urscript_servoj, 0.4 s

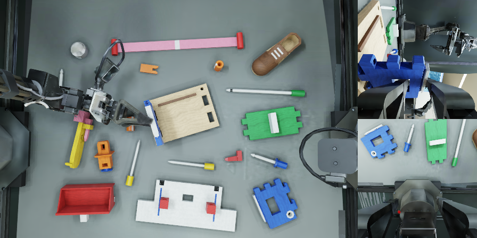R joints 0 -38 39 0 95 1, -1 -330 208, -1 -11 -99, 100 0 -1, 63. L joints 32 32 56 44 -93 -94, 61 66 97, -22 -97 6, 7 5 100, 24. Camera 24 -4 714, 7 0 -100, 0 -100 -1
servoj([-0.0073, -0.6638, 0.6724, 0.0080, 1.6495, 0.0108]) # right
rq_move(0) # right
servoj([0.5575, 0.5638, 0.9753, 0.7656, -1.6177, -1.6471]) # left
rq_move(160) # left

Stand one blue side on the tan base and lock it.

servoj([0.5486, 0.5991, 0.9510, 0.7775, -1.6285, -1.6273]) # left
rq_move(255) # left
